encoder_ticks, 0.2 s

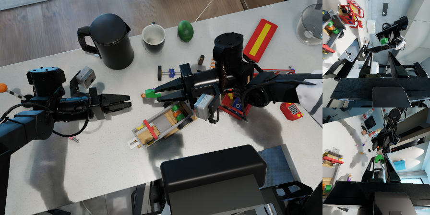R joints 33 107 -66 -26 53 -89, 340 22 319, 0 99 -17, 51 15 85, 23. L joints -11 100 -59 -7 -75 -42, 337 107 304, -2 -99 -12, 6 -12 99, 39. Camera 169 52 816, 26 -5 -96, -18 -98 0
2422,3264,1296,1755,2656,1032,23,1920,3187,1382,1970,1190,1572,39

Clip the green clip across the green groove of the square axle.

2415,3274,1304,1692,2709,1017,0,1915,3165,1463,1764,1192,1393,38
